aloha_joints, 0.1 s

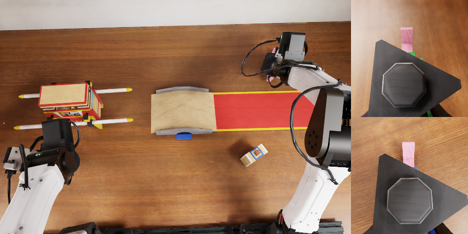R joints -6 126 85 -11 7 11, 544 -332 48, 59 -20 -79, -34 -94 -2, 30. L joints 9 71 34 -37 -43 -69, 195 401 99, 5 70 -72, 100 -9 -1, 30. Camera 66 30 793, 36 -1 -93, -3 -100 0
[0.165, 1.243, 0.594, -0.654, -0.749, -1.201, 0.32, -0.113, 2.201, 1.482, -0.183, 0.126, 0.195, 0.33]

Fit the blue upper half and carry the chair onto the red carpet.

[0.165, 1.243, 0.594, -0.654, -0.749, -1.201, 0.00, 0.044, 1.994, 1.380, -0.385, 0.229, 0.495, 0.00]
